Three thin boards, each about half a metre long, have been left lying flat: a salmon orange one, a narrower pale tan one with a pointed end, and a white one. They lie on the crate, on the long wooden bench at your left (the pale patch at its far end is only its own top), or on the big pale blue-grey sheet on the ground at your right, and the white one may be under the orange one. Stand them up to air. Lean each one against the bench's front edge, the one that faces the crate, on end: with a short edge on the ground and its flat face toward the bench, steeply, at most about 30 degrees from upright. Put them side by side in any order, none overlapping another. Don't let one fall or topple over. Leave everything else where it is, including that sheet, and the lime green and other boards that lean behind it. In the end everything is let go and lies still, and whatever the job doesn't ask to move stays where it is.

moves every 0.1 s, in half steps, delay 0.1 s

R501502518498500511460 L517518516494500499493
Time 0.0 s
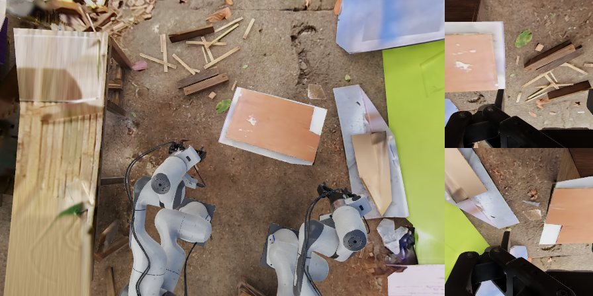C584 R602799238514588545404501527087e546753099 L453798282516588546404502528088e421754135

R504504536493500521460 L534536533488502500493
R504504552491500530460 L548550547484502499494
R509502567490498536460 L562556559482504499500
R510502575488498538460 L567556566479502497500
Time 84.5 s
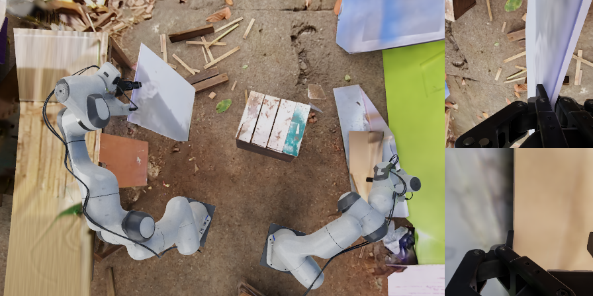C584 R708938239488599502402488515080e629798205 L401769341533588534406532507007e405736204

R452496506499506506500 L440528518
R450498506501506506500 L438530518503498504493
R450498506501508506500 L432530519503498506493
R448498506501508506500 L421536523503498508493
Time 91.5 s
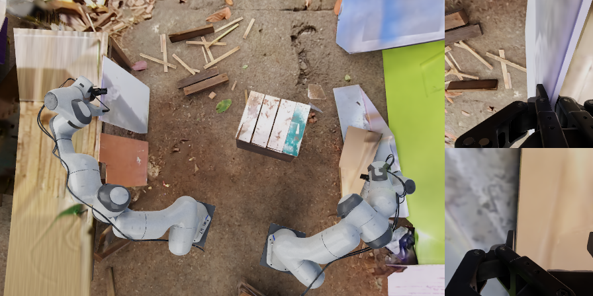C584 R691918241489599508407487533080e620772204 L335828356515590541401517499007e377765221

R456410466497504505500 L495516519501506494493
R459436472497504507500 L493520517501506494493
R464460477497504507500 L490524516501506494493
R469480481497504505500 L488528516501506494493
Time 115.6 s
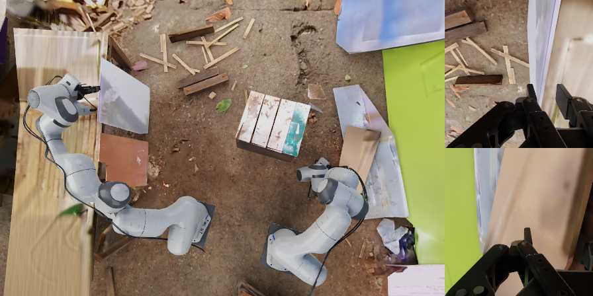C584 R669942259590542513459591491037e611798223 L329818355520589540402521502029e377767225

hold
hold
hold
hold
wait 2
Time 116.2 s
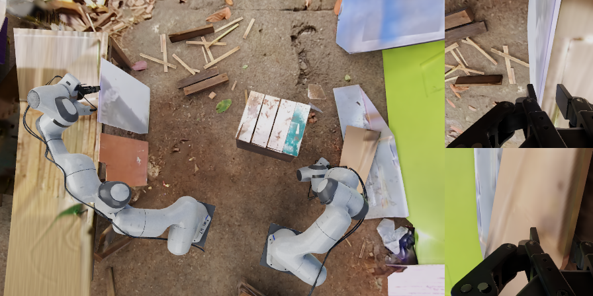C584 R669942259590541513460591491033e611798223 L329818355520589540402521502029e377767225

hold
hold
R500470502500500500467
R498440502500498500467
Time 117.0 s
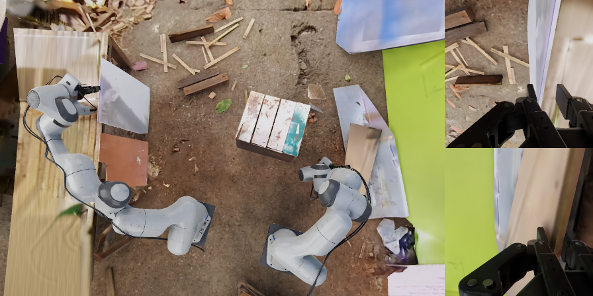C584 R673926260592537514463593492014e609786221 L329818355520589540402521502029e377767225

R497364492499490506486
R493370493497488509489
R489410492497490509491
R493442493499494506491
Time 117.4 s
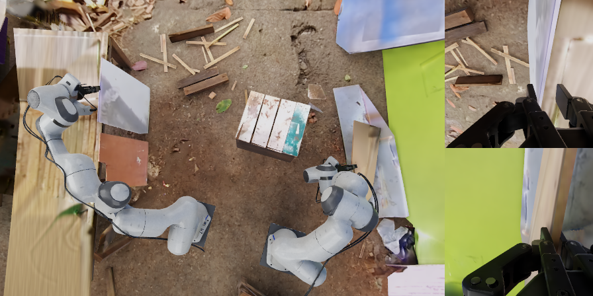C584 R674910260591538517463593491009e607771216 L329818355520589540402521502029e377767225

R493472495499496506491
R493492497501496504491
R496500501
hold
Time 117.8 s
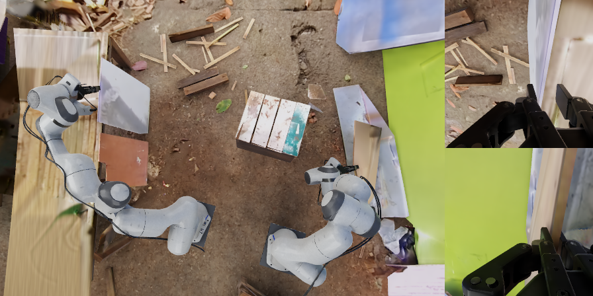C584 R673904259590539518462592490009e605765213 L329818355520589540402521502029e377767225

R501498504
R501496504
R501496504
R500496502
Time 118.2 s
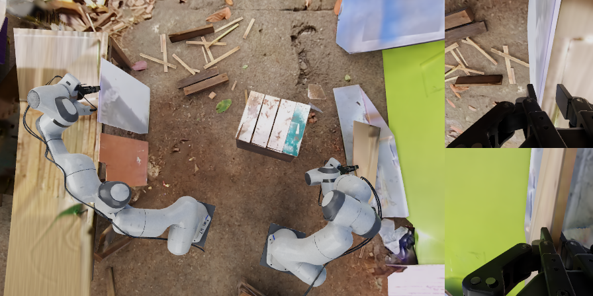C584 R673905259590540519462592489009e605765212 L329818355520589540402521502029e377767225

hold
hold
hold
hold
hold
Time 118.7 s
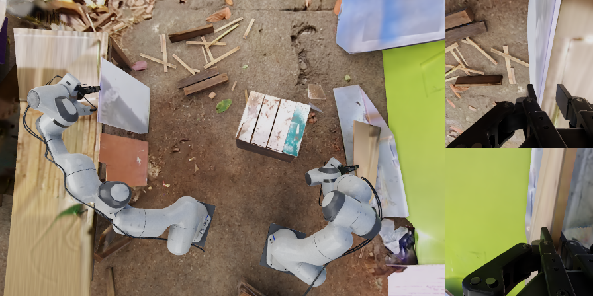C584 R673904259590540519461592490009e605764212 L329818355520589540402521502029e377767225

hold
hold
R509464505496500511491 L534472482497494496517
R520426509493500521491 L568442467494488491517
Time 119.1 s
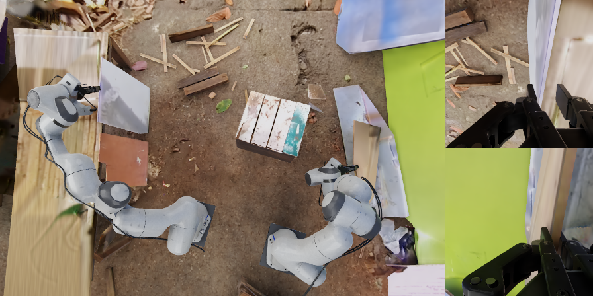C584 R673904259589540519461591490009e605763211 L330817355520589541402521502030e378767224

R532390509490500528491 L597420450490484487514
R541364506486500529491 L613410431486480488500
R539354502486500529491 L617412423482478489500
R531358501486500529491 L620422416480476489500
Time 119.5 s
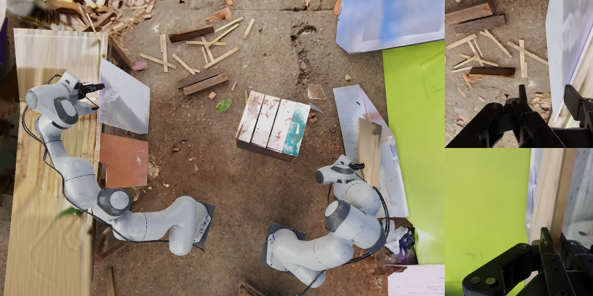C584 R677891262583553518448585488009e604753202 L342804353525587542404529498046e380760218

R507366507489506522491 L618432414478474489500
R486374514491510518491 L614438417478474489500
R463392522492516515491 L613444419478472489500e584418432
R447406525495520517491 L611446422478472489500e585426438
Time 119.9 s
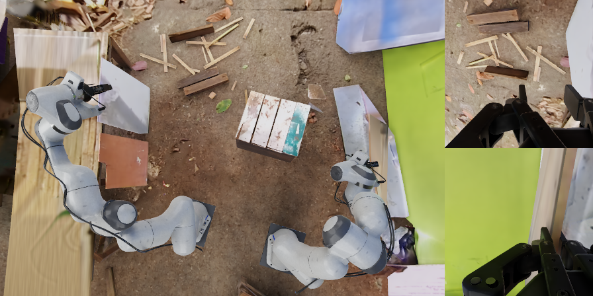C584 R679868263576564512437577489009e596741189 L362785343529587540408536487046e390746207

R436410528495524519491 L609448424478472487500
R432410529495526519491 L608450428478472487500
R425398528493530521491 L605452433478472487500
R420390529494534523491 L605454435480472487500
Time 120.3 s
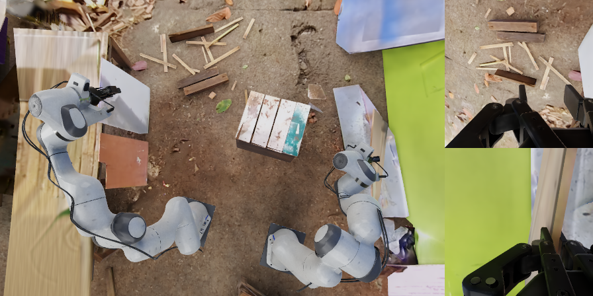C584 R671857268570571503429570497009e588736185 L377771334531587538412541478046e398739199

R412384534494536527491 L604456439479472485500
R409380541495538529491 L604458441479472483500
R408384543497538531491 L605458445479472481500
R404388546497536533491 L605456447481472481500
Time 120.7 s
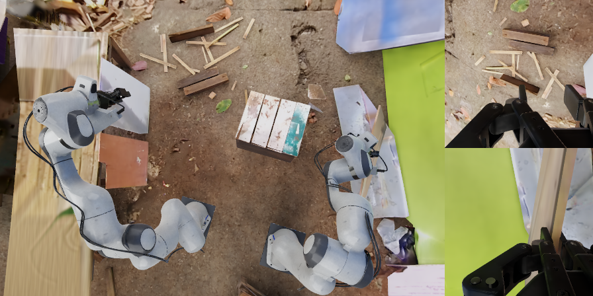C584 R658839272560579490422561513009e580732180 L393757325532588536417544467046e407734192

R402392548499536535491 L607454449482474478500
R400396548500536536491 L609450448482474478500
R397398551500536538491 L609448446482476477500
R395398551502534540491 L607446447482474477500
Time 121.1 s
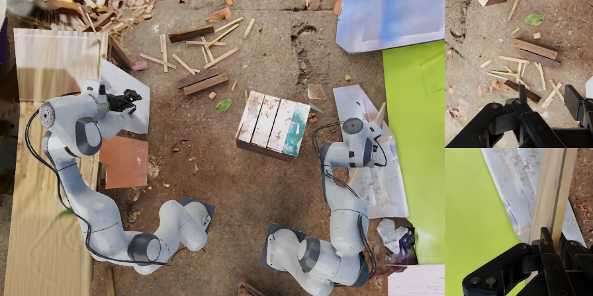C584 R644821276545587481419549532009e576731179 L410744317534587534424547456046e411733187

R391400556505534542491 L607444449482474477500
R390402558507536541491 L608444452482474478500
R388406560507538541491 L608444454480476479500
R384410563507538543491 L607446459480476479500
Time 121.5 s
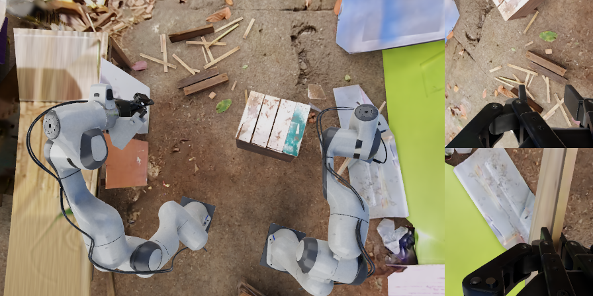C584 R628803280526594479419534549009e575731181 L427730308539585534433552447046e412732183

R383412565507536543491 L607446463480474479500
R381410566509536545491 L606446465479474481500
R381410564509536545491 L606446467479474481500e542486511
R378408562511534545491 L606446469479474481500
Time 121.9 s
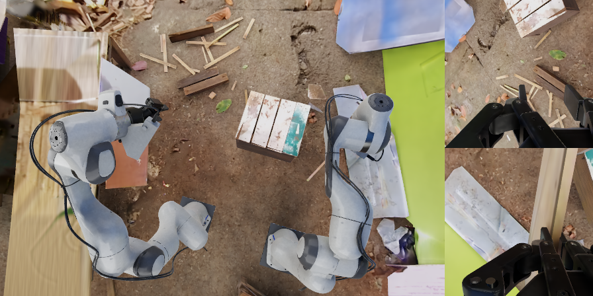C584 R612788286506598482426516566009e576732184 L444716298544583534443555439046e414732181

R387420556511530541491 L588492492482478487500
R399430551508526537491 L570540517482482491500
R406440545508524535491 L556580534483484493500
R431460537504516528491 L539582540485488492500
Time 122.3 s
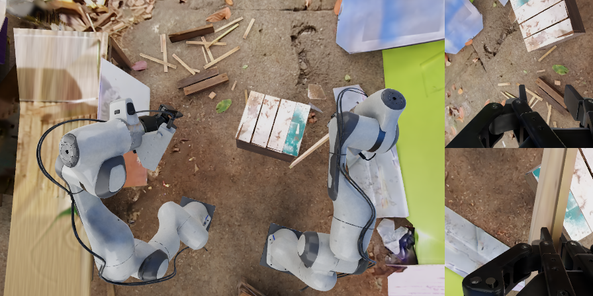C584 R597775291488599490437500578009e577733186 L457709292545582534450555433046e418731180

R431462535504514528491 L524570539489490492500
R424460534505516530491 L513554532491490491500
R413452536507518533491 L506542527493490491500
R430462529504512526491 L506538525493492491500
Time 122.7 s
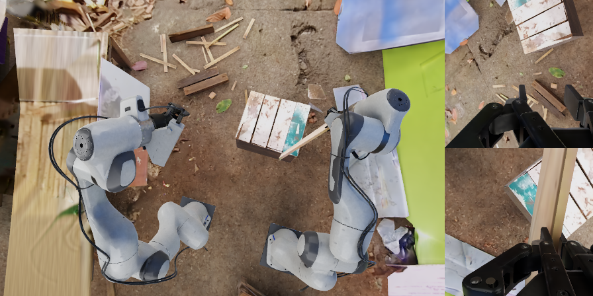C584 R587769294477597496446491583009e577733186 L460713293545583532451553431046e418731179

R426464530506514527491 L506538527493492491500
R418464529509518529491 L506538525493494493500
R412464530511520531491 L505532519495496497500
R403474530513522530491 L502520512
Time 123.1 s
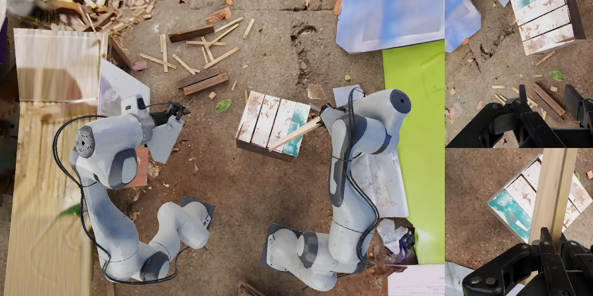C584 R577763297466594502455482587009e576733185 L460716296546582532455553429046e418731179

R399488526513524532491 L501508504
R406498521513522528491
R406508517513522530491 L498496498
R403512515513524530491 L498496498
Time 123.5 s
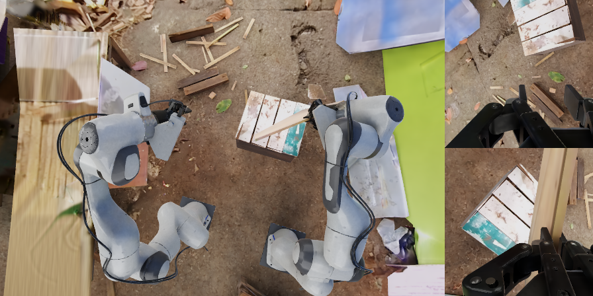C584 R564760302456589513467471590009e572730180 L461719297547583532456553428046e418731178

R407514515513524530491
R405516515513524530491
R403516513515526530491
R407516513515524528491
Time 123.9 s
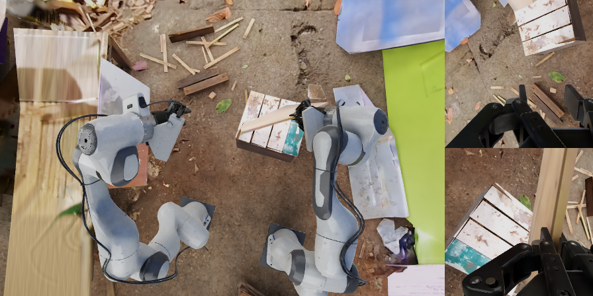C584 R551762304447581524482461590009e566728172 L461718297547582532456553428046e418731178

R405516513515524530491
R403516513515524530491
R407514515515524530491
R407514513515524530491
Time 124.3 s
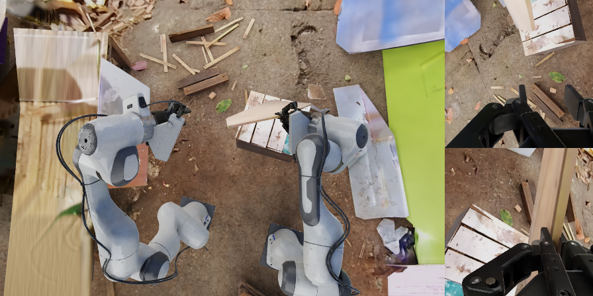C584 R537766307441572536497453588009e560727164 L461718297547582532456553428046e418731178

R405514513515524532491
R407512513515524532491
R407514513515522530491
R409514514517520530491
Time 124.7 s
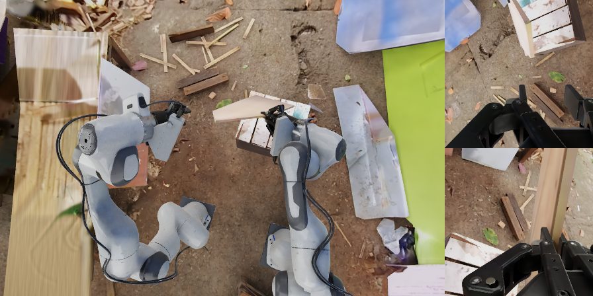C584 R522770309437560550516447584009e555727158 L461718297547582532456553428046e418731178

R413512514517518528491
R435506512514514522491
R445504511511510520491
R452498514511510518491
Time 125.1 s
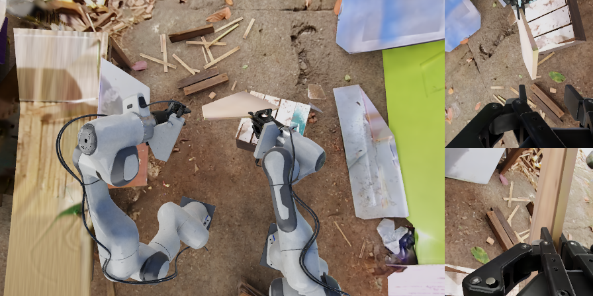C584 R512774310437551558528445579009e553728155 L461718297547582532456553428046e418731178

R454496515511508518491
R454494515509506517491
R458494515508504515491
R462492516508504513491
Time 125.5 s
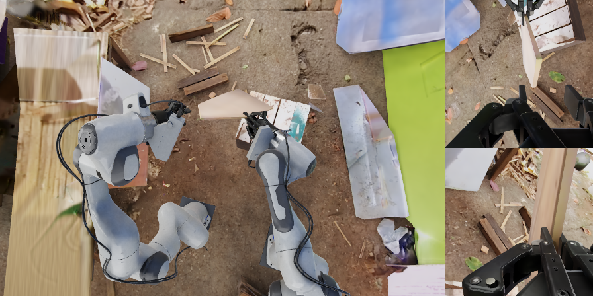C584 R507775310438545564535443575009e552728154 L461718297547582532456553428046e418731178

R464494518506502513491
R464494518506502513491
R465494520506502513491
R465494522506502513491
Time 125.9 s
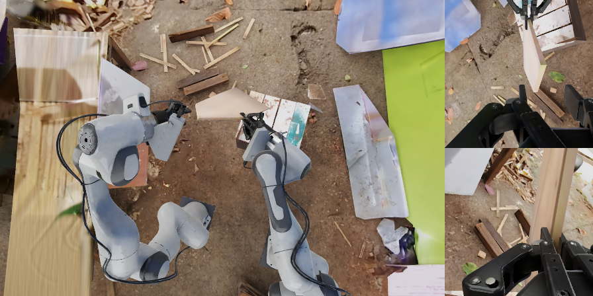C584 R504776310438542566539443572009e552728154 L461718297547582532455553428046e418731178

R471494519504500512491
R475492518504498510491
R481490519504498510491
R483488519504498510491
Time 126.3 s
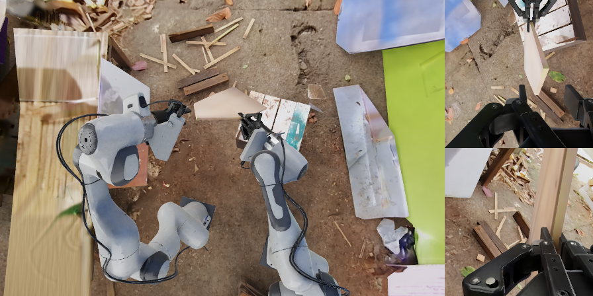C584 R503777310438541567540443572009e552728155 L461718297547582532455553428046e418731178

R483486519504498510491
R482486517503498508491
R482486517501498508491
R486488516
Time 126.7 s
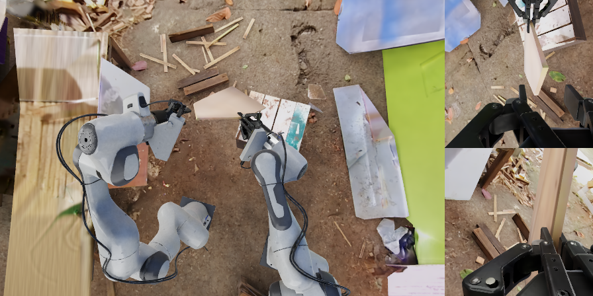C584 R502777311437539567541443571009e552728156 L461718297547582532455553428046e418731178

R492490513
R497494509
R501498504
hold
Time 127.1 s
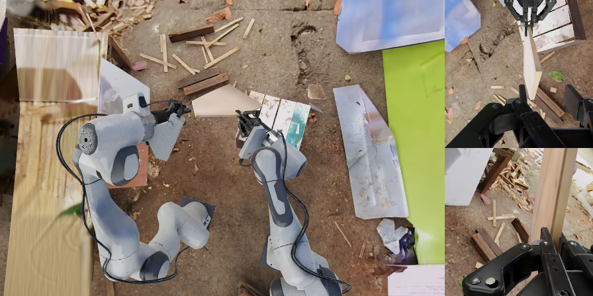C584 R500775313436538567542444572009e553728158 L461718297547582532455553428046e418731179

R501500496
R501500496
R501500496
R501500496
R501500496
R501500496
R501500496
R501500496
R501500496 L514514510498500502500
R501500496 L527528518499498504500
R501500496 L536546525
R501500496 L543558528
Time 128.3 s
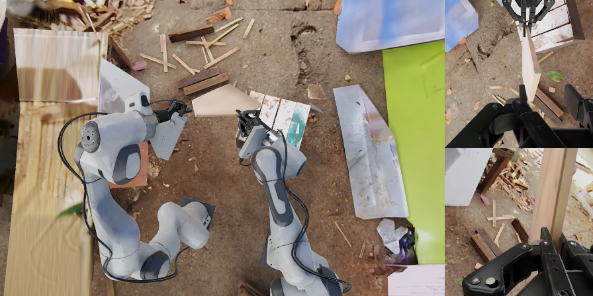C584 R500775313436537567542444571009e553727158 L462720298546584531454552428046e418731179

R501502496 L543564530
R501502496 L541566528
R502504498 L534560523
L529554518504496497500
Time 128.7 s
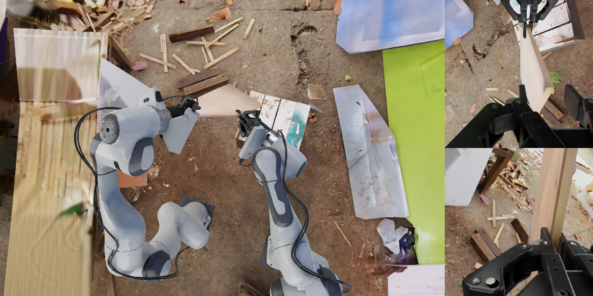C584 R500775313436537567541444571009e553728158 L468728302544585529453550427046e419730180

L520536511504496497500
L513520504504496497500
L506510501505496495460
L504504499505496495460
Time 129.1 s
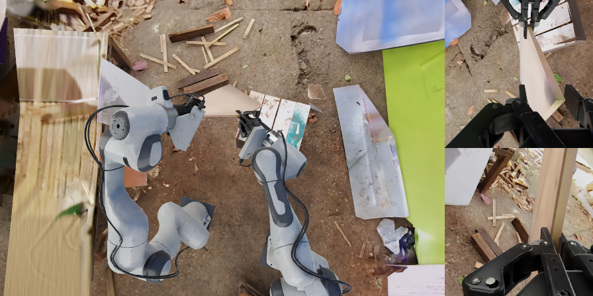C584 R500775312436538567541444571009e553728158 L470733304544585529453549427042e420730180

L504504497505496495460
L504504497506496497468
L503504495504496497478
L502502498504496497488
